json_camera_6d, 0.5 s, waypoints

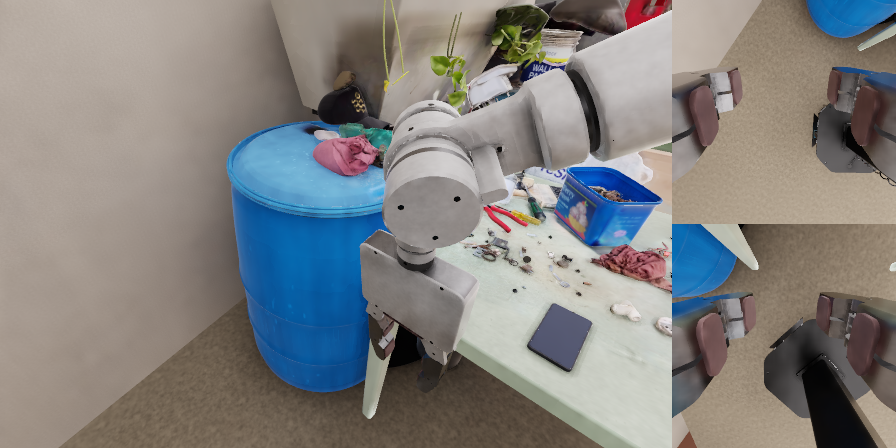R 126 258 586, 9 76 64, 70 40 -58, 76. L -511 134 349, 2 62 78, 100 -1 -1, 102. Base. Camera 578, 0 -83 -56
{"right": {"position": [0.126, 0.258, 0.586], "rotation": [0.703, -0.504, 0.501, 0.705, 0.402, -0.584], "gripper": 0.076}, "left": {"position": [-0.511, 0.134, 0.349], "rotation": [-0.005, -0.783, 0.622, 1.000, -0.015, -0.010], "gripper": 0.102}, "base": [0.000, 0.000, 0.000]}

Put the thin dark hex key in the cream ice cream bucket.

{"right": {"position": [0.184, 0.207, 0.671], "rotation": [0.595, -0.787, 0.163, 0.702, 0.410, -0.583], "gripper": 0.075}, "left": {"position": [-0.511, 0.134, 0.349], "rotation": [-0.006, -0.784, 0.621, 1.000, -0.015, -0.010], "gripper": 0.102}, "base": [0.000, 0.000, 0.000]}
